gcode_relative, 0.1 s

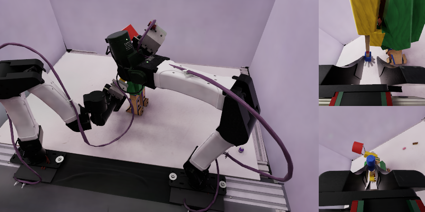R 283 -53 339, 99 -5 -12, -11 -84 -53, 22. L 287 69 129, 99 -10 -3, -10 -87 -48, 41. Camera -346 -219 727, 70 11 -71, 15 -99 0

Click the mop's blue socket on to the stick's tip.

T1 G91 G1 X0.0 Y0.0 Z0.0 A0.0 B0.0 C0.0 S11.3
T2 G91 G1 X-7.8 Y-6.4 Z-0.1 A-2.3 B0.2 C-0.4 S44.7
